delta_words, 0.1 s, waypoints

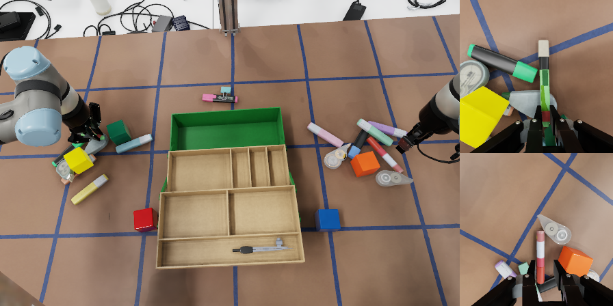R 409 698 325, -9 99 -5, -83 -10 -55, 29. L -435 756 408, 0 100 0, 31 0 95, 14. Camera 793, -5 91 41, 100 5 0

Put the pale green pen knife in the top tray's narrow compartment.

R near 1 tipaway 0 open 1 L up 15 tipaway 0 close 14
